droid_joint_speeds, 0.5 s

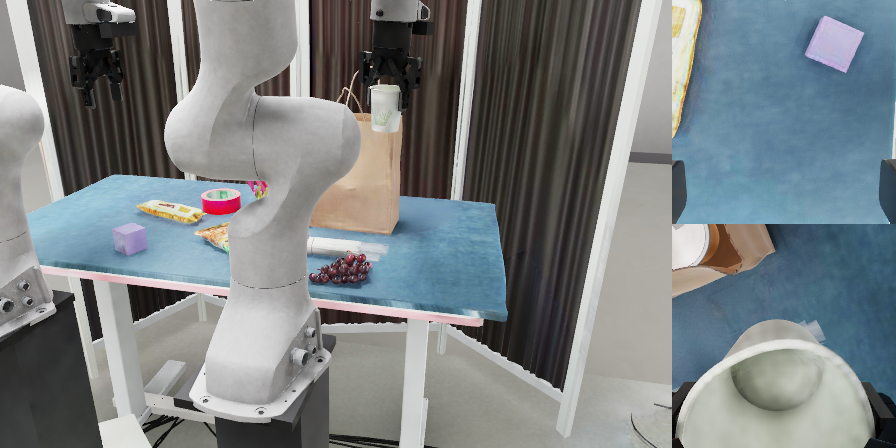R joints 10 -18 -20 -133 -4 115 -29, 449 -329 321, 1 5 -100, -39 -92 -4, 67. L joints 1 -41 1 -153 -1 113 45, 334 256 314, 2 -2 -100, -100 -4 -2, 85. Camera -652 -537 504, 89 26 -37, 28 -96 0

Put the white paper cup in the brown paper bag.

[0.13, 0.26, 0.02, 0.45, 0.09, -0.21, -0.21, 0.22, 0.00, 0.00, 0.00, 0.00, 0.00, 0.00, 0.00, 0.00]
